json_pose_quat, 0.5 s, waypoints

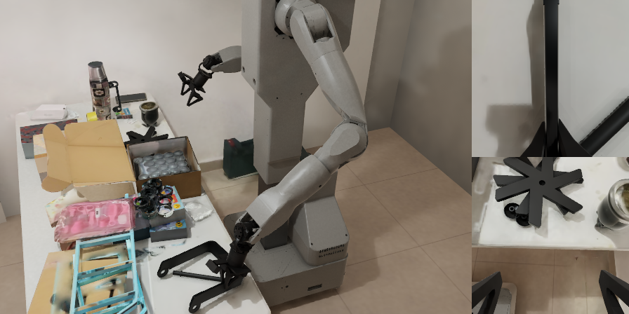R 304 -386 211, 62 -6 -78, 4 -99 11, 89. L 445 615 40, 39 12 -91, 29 -96 0, 9. Base. Camera 795 1701 1334, -28 -78 -56, -94 33 0
{"right": {"position": [0.304, -0.386, 0.211], "rotation": [0.046, 0.943, 0.037, 0.327], "gripper": 0.089}, "left": {"position": [0.445, 0.615, 0.040], "rotation": [0.031, -0.968, -0.145, -0.205], "gripper": 0.009}, "base": [0.000, 0.000, 0.000]}

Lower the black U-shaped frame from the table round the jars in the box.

{"right": {"position": [0.304, -0.385, 0.210], "rotation": [0.046, 0.943, 0.037, 0.326]}, "left": {"position": [0.455, 0.607, 0.206], "rotation": [0.025, -0.970, -0.129, -0.207], "gripper": 0.000}, "base": [0.000, 0.000, 0.001]}
